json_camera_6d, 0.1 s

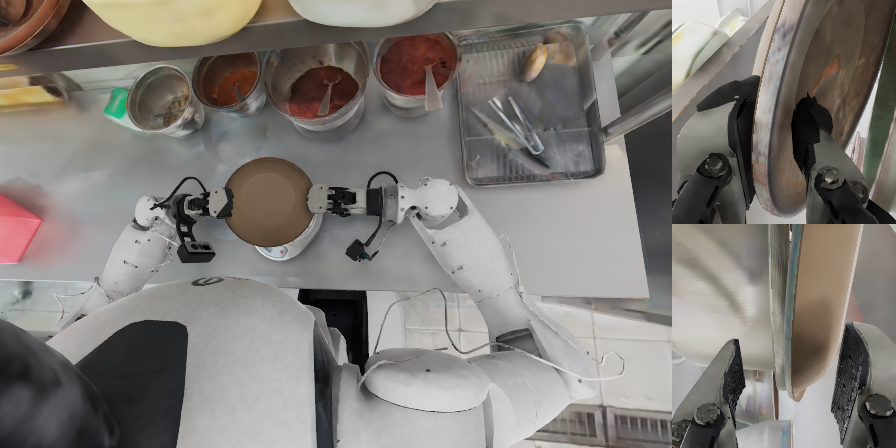R -48 -45 586, -99 0 15, -15 -17 -97, 47. L -206 -42 563, 88 -5 -47, 47 11 88, 11. Camera 696, -15 -17 -97
{"right": {"position": [-0.048, -0.045, 0.586], "rotation": [-0.021, 0.986, -0.165, -0.149, -0.166, -0.975], "gripper": 0.047}, "left": {"position": [-0.206, -0.042, 0.563], "rotation": [-0.006, 0.993, -0.122, 0.471, 0.110, 0.875], "gripper": 0.011}}

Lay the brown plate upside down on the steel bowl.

{"right": {"position": [-0.050, -0.044, 0.587], "rotation": [-0.021, 0.986, -0.167, -0.148, -0.168, -0.975], "gripper": 0.002}, "left": {"position": [-0.205, -0.042, 0.563], "rotation": [-0.006, 0.993, -0.120, 0.472, 0.108, 0.875], "gripper": 0.000}}
